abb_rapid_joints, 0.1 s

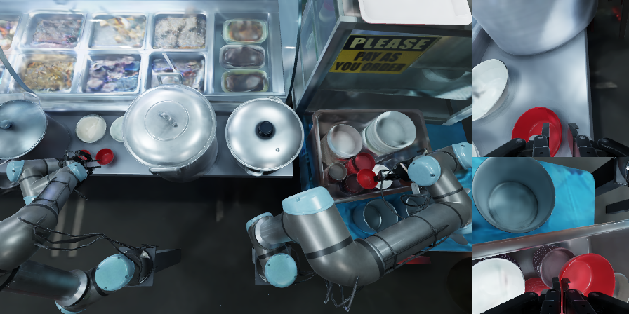R joints 22 -79 88 -82 -84 -70, 331 -694 255, 0 31 -95, -1 95 31, 4. L joints 119 -70 120 -141 -129 -61, 452 509 73, 31 -55 -78, -95 -9 -31, 25. Camera 112 -132 1242, 30 -1 -95, -1 -100 0
T_ROB_R: MoveAbsJ [21.5,-78.6,87.8,-82.0,-83.6,-69.6], vmax, fine, tool0;
T_ROB_R: g_MoveTo 4.3;
T_ROB_L: MoveAbsJ [118.9,-70.3,120.4,-140.6,-129.0,-60.7], vmax, fine, tool0;
T_ROB_L: g_MoveTo 25.3;

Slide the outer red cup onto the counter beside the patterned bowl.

T_ROB_R: g_MoveTo 0.2;
T_ROB_L: MoveAbsJ [114.6,-77.1,119.0,-134.3,-128.5,-61.7], vmax, fine, tool0;
T_ROB_L: g_MoveTo 25.8;
